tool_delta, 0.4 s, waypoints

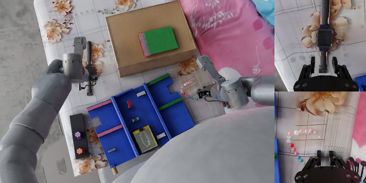R 267 1011 283, -15 94 31, 90 -1 44, 17. L -199 982 318, -2 98 18, 100 1 6, 39. Camera 1026, 0 96 26, 100 0 0

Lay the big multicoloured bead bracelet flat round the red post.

R497501499509484470501 L500500500500500500501
